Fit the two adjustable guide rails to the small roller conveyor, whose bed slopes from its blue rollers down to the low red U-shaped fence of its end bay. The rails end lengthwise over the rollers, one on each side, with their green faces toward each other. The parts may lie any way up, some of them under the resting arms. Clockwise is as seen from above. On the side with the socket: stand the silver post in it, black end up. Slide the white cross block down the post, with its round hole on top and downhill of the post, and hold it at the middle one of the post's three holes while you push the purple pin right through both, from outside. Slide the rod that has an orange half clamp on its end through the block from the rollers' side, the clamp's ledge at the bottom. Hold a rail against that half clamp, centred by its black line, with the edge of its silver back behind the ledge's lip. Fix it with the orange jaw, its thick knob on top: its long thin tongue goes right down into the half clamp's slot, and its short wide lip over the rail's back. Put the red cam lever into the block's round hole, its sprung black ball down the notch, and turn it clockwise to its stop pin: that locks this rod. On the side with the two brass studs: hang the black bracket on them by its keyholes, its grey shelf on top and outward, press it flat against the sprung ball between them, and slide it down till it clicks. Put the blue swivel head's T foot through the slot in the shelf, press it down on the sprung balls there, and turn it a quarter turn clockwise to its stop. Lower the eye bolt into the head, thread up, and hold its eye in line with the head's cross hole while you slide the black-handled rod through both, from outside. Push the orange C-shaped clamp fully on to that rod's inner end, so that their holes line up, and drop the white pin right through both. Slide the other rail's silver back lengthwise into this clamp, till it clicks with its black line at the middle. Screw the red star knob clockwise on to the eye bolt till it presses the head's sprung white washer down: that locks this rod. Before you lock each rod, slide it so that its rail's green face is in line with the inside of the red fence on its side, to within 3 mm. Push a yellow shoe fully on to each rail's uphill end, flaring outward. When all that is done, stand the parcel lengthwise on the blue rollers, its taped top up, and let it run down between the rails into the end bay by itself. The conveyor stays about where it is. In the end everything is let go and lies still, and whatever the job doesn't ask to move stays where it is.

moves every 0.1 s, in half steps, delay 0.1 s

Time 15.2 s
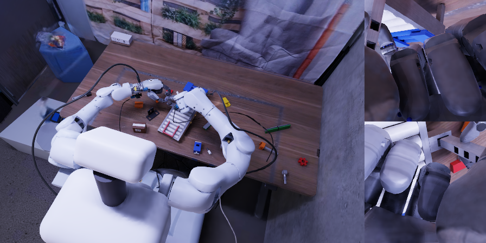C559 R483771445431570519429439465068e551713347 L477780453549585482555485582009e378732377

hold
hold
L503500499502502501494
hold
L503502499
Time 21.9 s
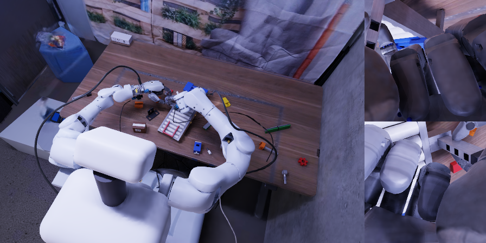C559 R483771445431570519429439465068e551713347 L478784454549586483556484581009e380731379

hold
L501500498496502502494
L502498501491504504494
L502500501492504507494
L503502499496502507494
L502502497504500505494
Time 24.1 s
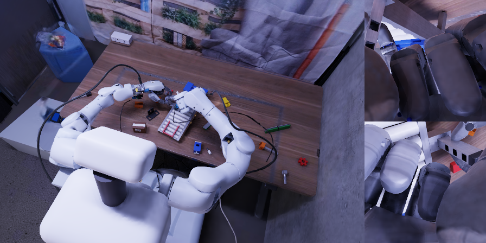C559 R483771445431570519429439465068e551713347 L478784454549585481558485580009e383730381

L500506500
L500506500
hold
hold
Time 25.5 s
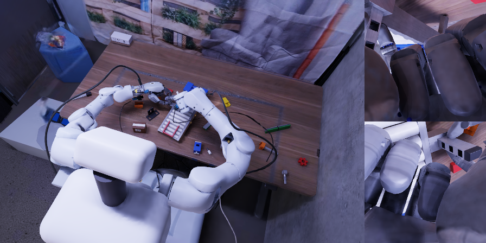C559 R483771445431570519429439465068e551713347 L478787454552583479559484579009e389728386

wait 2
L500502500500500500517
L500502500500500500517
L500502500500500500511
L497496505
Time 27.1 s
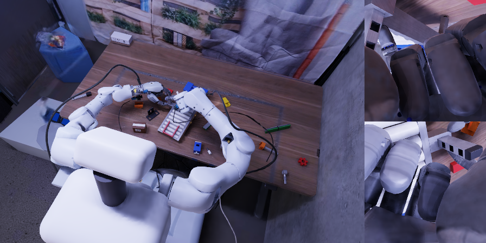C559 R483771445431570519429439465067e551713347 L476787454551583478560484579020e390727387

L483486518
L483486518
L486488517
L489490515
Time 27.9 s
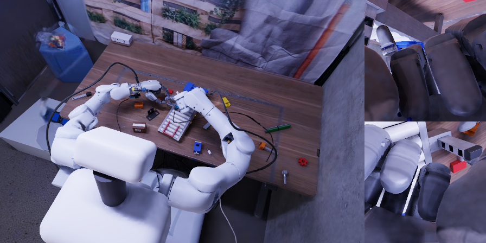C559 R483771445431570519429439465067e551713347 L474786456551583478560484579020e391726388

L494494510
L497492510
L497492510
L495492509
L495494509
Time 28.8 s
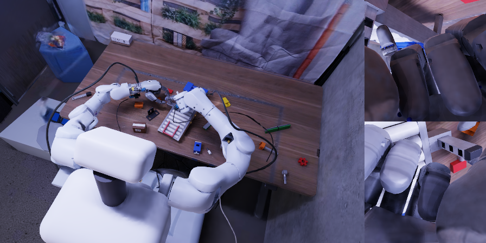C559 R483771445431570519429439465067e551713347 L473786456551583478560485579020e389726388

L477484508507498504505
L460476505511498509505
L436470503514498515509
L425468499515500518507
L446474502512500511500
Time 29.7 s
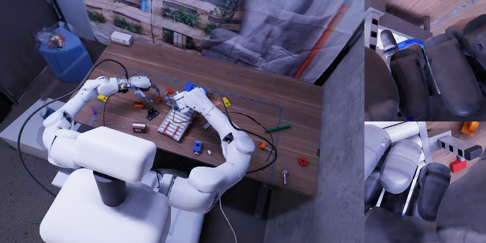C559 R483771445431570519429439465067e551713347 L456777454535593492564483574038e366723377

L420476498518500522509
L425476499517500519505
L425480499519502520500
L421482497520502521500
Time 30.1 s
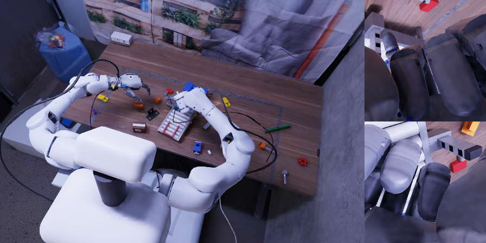C559 R483771445431570519429439465067e551713347 L442774453522598502568483571046e355715371

L428482498517500519500
L427486495517500519500
L422490495519502520500
L427492495517502519500
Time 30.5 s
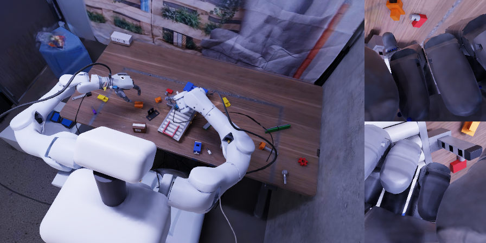C559 R483771445431570519429439465067e551713347 L430772452511599513571483569046e347708366

L430494494516502521500e474478460
L426496492518502522500e478490453
L454492497512500511500
L464494495509500508500
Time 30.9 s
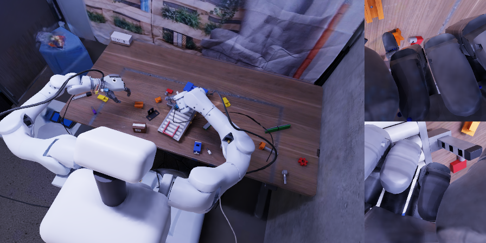C559 R483771445431570519429439465067e551713347 L415772450495597525575486565046e342702358

L455494498514502512500e490516465
L438498495516502516500e490526453
L435498493519500515500
L454494497513500510500
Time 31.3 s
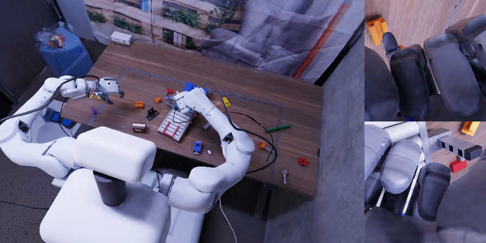C559 R483771445431570519429439465067e551713347 L406773449487594533577489563046e340704353

L455500495513502510500
L440506496516502516500e494518458
L438510492516500516500e495520453
L442512492517502514500
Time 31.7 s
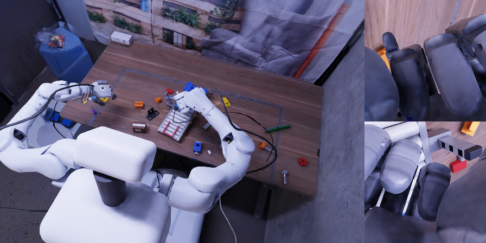C559 R483771445431570519429439465067e551713347 L394775448477587543579491561046e338706345

L441516494517502514500
L439520493517502514500
L442524492517502514500
L442530492514502515500
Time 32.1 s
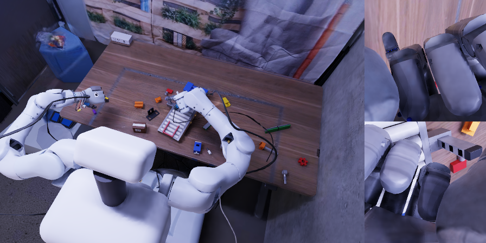C559 R483771445431570519429439465067e551713347 L380781446467577555581494558046e337709334

L449528492514500512500
L468516496509500508500
L477512496508500507500
L476510502508502507500
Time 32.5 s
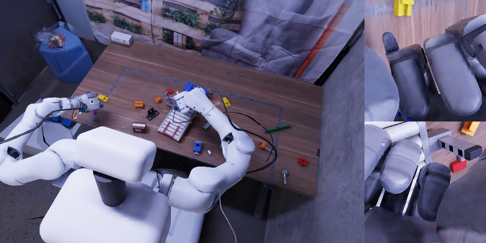C559 R483771445431570519429439465067e551713347 L370787444460569560582498557046e337710328

L478512499507502504500
L481510501507500504500
L486508501505500503500
L490504501503500502500
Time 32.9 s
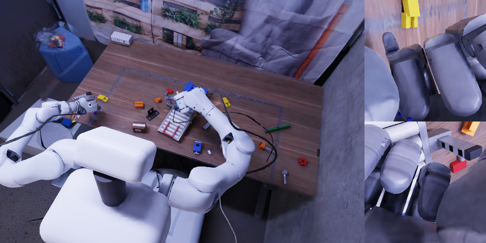C559 R483771445431570519429439465067e551713347 L366790444458565564583499556046e337710325

L489502503503500502500
L489502503505500503500
L489504503
L493502501503502502500
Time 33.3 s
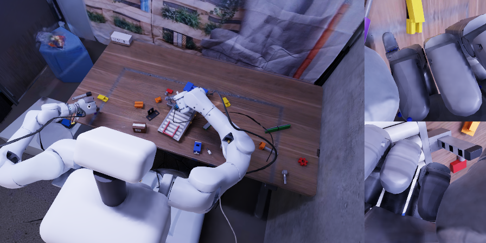C559 R483771445431570519429439465067e551713347 L363792444456562565583500556046e337710324

L496496502
L500494504
L501492505
L501492507
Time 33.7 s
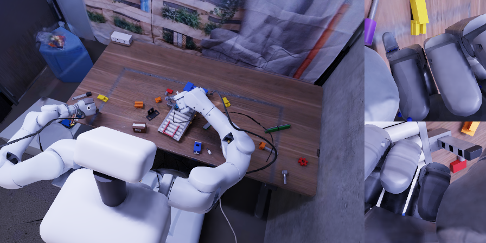C559 R483771445431570519429439465067e551713347 L362793443456561566583500556046e337710323

L501492507
L501492507
L503490506
L503490506
L501492505
L501494505
L501494505
L501494505
L501494505
L501494505
L500494504
L499496502
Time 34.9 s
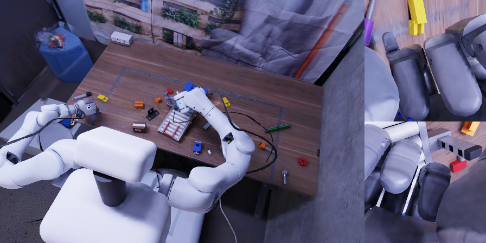C559 R483771445431570519429439465067e551713347 L363792443456561566583500555046e337710323

hold
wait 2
L507506504500500500494
L514514508500500500494
L521526512500502500486
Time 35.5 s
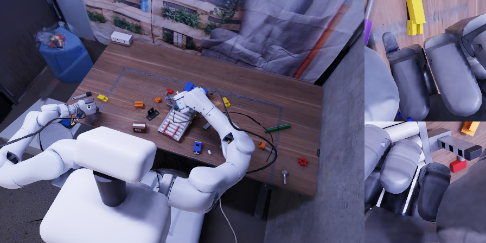C559 R483771445431570519429439465067e551713347 L363792444456561566583499555045e337711324

L524532514500504500488
L517534510498502499492
L510532506
L502526504
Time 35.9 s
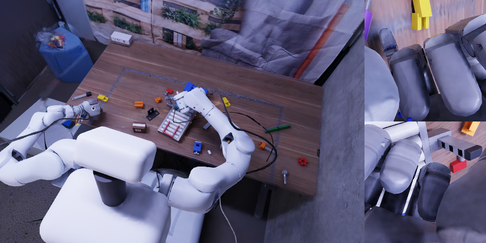C559 R483771445431570519429439465067e551713347 L367798446457562566584499555028e338713327

L503520502
L502514501
L502510501
L500506500
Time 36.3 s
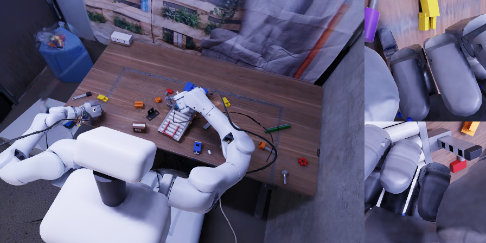C559 R483771445431570519429439465067e551713347 L367802446457562566584500554027e339715329

hold
L500502500500500500474
L501502498500500500474
L501500498500500500491
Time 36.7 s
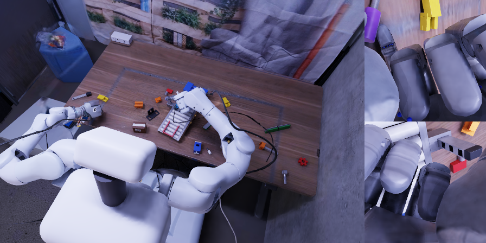C559 R483771445431570519429439465067e551713347 L367802446457562566584500554012e339715329

L500500500500500500491
L500500500500500500491
L500498500
L500496500
L500488500
L501484498
L498476499
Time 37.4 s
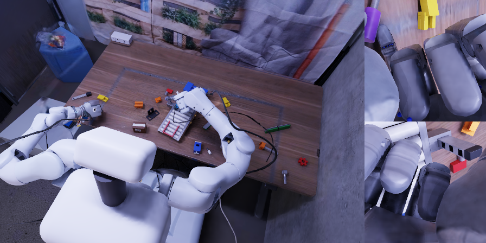C559 R483771445431570519429439465067e551713347 L367801446458562566584499554012e339714328

L498472499
L497468501
L497466501
L497478501
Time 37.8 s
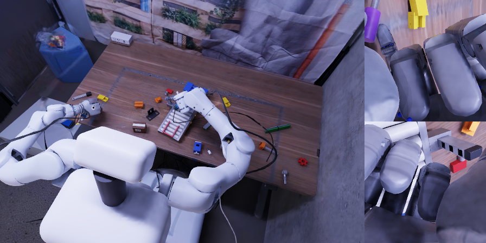C559 R483771445431570519429439465067e551713347 L367796446458562566584499554012e338713327

L497492501
hold
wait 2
R514482492502498497500
R526466483506494494500
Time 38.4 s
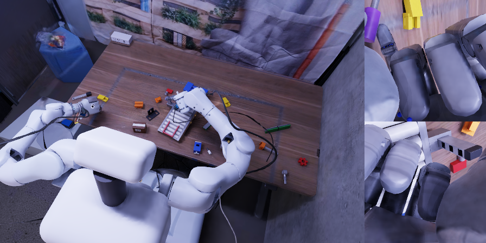C559 R483771445431570519429439465067e551713347 L367794446458562566584499554012e337712327

R544444475508490493510
R551432467509488492510e569442468
R566424462513486489513e580428453
R571422456515482486510
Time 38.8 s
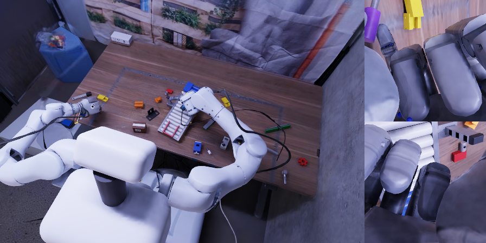C559 R490762440433572518429444458073e560707343 L367794446457562566584499554012e337712327

R569442456514484487511
R560454460512486491507
R555464460510488490500e547446430
R534476476507492492500e529458457
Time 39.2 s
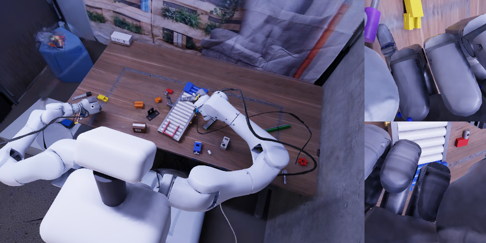C559 R503751431437576517430454445087e573696330 L367794446457562566584499554012e337712327

R536484472507490492500
R546488464509488492500
R561488457510488490500
R534496469505492496500
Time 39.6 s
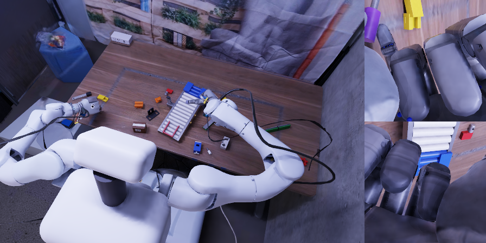C559 R514745425441578518432464436088e580688316 L367794446457562566584499554012e337712327

R536508465503492495500
R547510462508486491500
R557514457508488491500
R537516464503492495500
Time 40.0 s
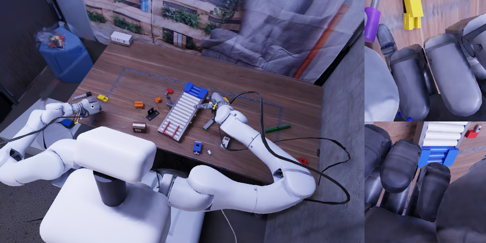C559 R522744420443580519435470430088e582683303 L367794446457562566584499554012e337712327

R525516473502494497500
R518512480504494498500
R520510481504496498500
R523512481504496498500e487544451
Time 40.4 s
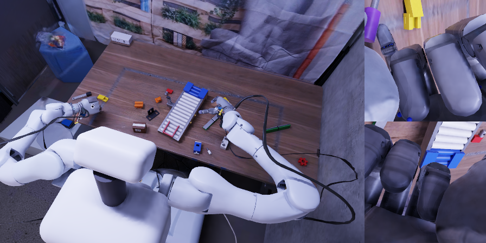C559 R528746415445582518438475426088e582682293 L367794446457562566584499554012e337712327

R529514477505496496500e485538445
R530516476505494496500e485532445
R531518474505494496500e484524447
R534526473502494497500
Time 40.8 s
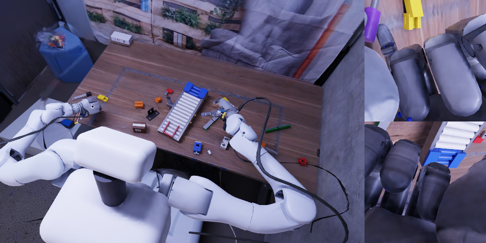C559 R531747413447582519440479423088e580688285 L367794446457562566584499554012e337712327

R534530473502496497500
R537542471503494495500e481552448
R537550468505492496500e475576442
R539560467504494498500
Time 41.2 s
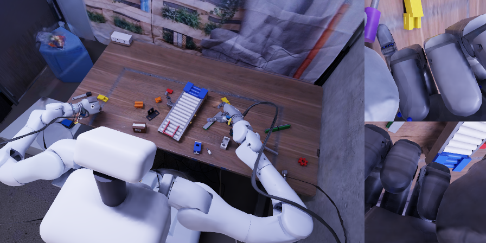C559 R538753408449584519444485419088e577693276 L367794446457562566584499554012e337712327

R540564470505494496500
R540566470505494496500e473552459
R526546478e476552470
R522548482502498501500
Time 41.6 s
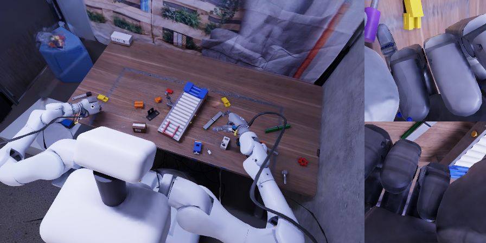C559 R545764403452585520448490415088e572703268 L367794446457562566584499554012e337712327

R526552483505494496500
R534572476503496495500
R520552481e484530488
R520552481500498500500e484532491
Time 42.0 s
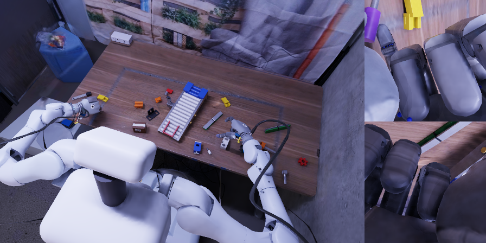C559 R549772400453586521450494413088e570707265 L367794446457562566584499554012e337712327

R522554485505494499500
R529562482504496498500
R518546485
R515536490501498498500
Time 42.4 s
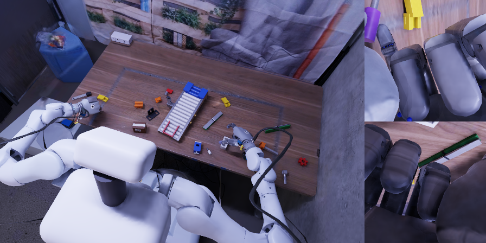C559 R553782397454586521453497412088e568712265 L367794446457562566584499554012e337712327

R513532494
R514534492501498498500
R509528492
R508522493501498498500
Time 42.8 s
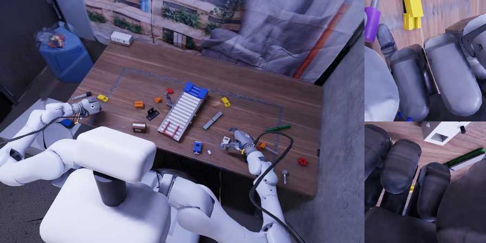C559 R556789395455586521455498411088e567714266 L367794446457562566584499554012e337712327

R506518497
R506516497
R506514497503500499500
R505514496
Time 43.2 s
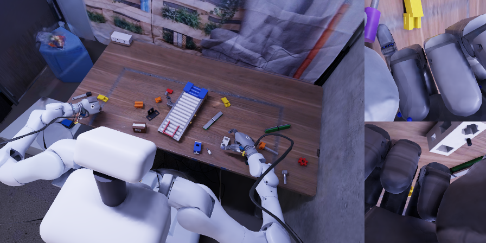C559 R557792394455587522456500410088e567716267 L367794446457562566584499554012e337712327

R505514496
R502508497
R501504498
hold
